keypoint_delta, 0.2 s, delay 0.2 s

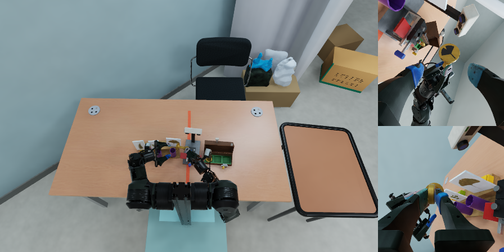R -21 1115 491, -58 -4 81, 28 93 25, 8. L -125 1115 488, 84 33 43, 6 -85 53, 63. Camera 1311, -1 87 50, 100 1 0

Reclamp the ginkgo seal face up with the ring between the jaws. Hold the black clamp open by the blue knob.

R500500500501505501496490497 L500496502498490505502498501
